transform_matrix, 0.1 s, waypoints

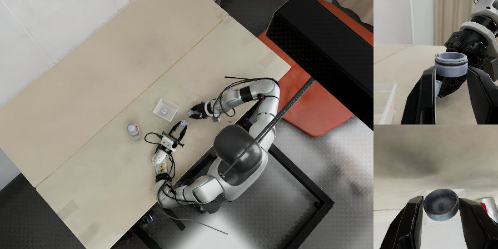R 290 -64 35, 48 50 -72, -60 78 14, 30. L 265 14 91, 23 -95 20, -97 -23 1, 25. Camera -24 255 1392, 21 -19 -96, -67 -74 0
right matrix: -0.633 -0.605 0.483 0.290 -0.365 0.784 0.502 -0.064 -0.682 0.142 -0.718 0.035; gripper: 0.030
left matrix: -0.032 -0.974 0.225 0.265 0.197 -0.227 -0.954 0.014 0.980 0.014 0.199 0.091; gripper: 0.025

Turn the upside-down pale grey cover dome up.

right matrix: -0.627 -0.605 0.491 0.292 -0.372 0.786 0.494 -0.067 -0.685 0.127 -0.718 0.020; gripper: 0.000
left matrix: -0.031 -0.974 0.225 0.265 0.193 -0.227 -0.955 0.014 0.981 0.014 0.195 0.092; gripper: 0.000
